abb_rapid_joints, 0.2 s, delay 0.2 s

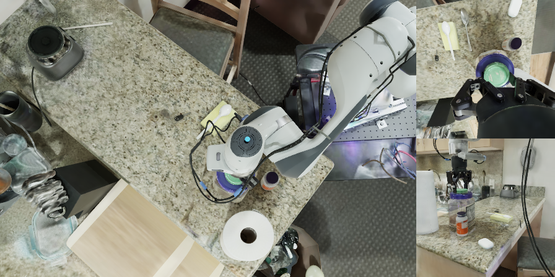R joints 29 8 5 -98 0 107 -7, 506 338 183, 0 0 -100, -63 77 0, 68. Camera 601 573 1401, -1 -27 -96, -100 4 0
MoveAbsJ [28.6,8.1,5.3,-98.3,0.2,107.0,-6.8], vmax, fine, tool0;
g_MoveTo 68.5;

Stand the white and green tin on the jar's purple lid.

MoveAbsJ [28.6,8.0,5.3,-98.4,0.0,107.0,-6.7], vmax, fine, tool0;
g_MoveTo 87.0;
